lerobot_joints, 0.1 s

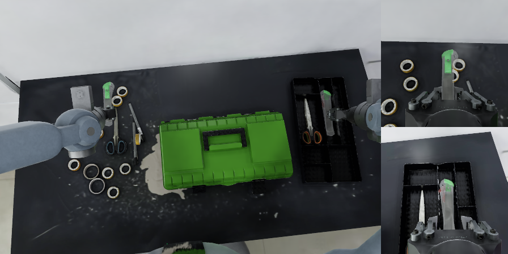R joints -106 -50 9 100 144 -1 -6, 435 -505 72, 35 -5 -93, -13 -99 0, 46. L joints 127 49 -65 -110 -143 -2 -38, 525 202 81, 50 -2 -87, -1 -100 2, 24. Camera 145 -18 1014, 30 -3 -95, -11 -99 0
{"right_j1.pos": -105.7, "right_j2.pos": -50.4, "right_j3.pos": 9.4, "right_j4.pos": 100.1, "right_j5.pos": 143.7, "right_j6.pos": -1.3, "right_j7.pos": -5.6, "right_grip.pos": 45, "left_j1.pos": 127.4, "left_j2.pos": 49.4, "left_j3.pos": -65.1, "left_j4.pos": -110.1, "left_j5.pos": -142.7, "left_j6.pos": -1.9, "left_j7.pos": -38.4, "left_grip.pos": 23}

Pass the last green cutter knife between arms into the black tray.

{"right_j1.pos": -105.7, "right_j2.pos": -50.4, "right_j3.pos": 9.4, "right_j4.pos": 100.1, "right_j5.pos": 143.7, "right_j6.pos": -1.3, "right_j7.pos": -5.6, "right_grip.pos": 45, "left_j1.pos": 129.4, "left_j2.pos": 51.4, "left_j3.pos": -68.1, "left_j4.pos": -106.6, "left_j5.pos": -136.2, "left_j6.pos": 1.5, "left_j7.pos": -32.1, "left_grip.pos": 0}
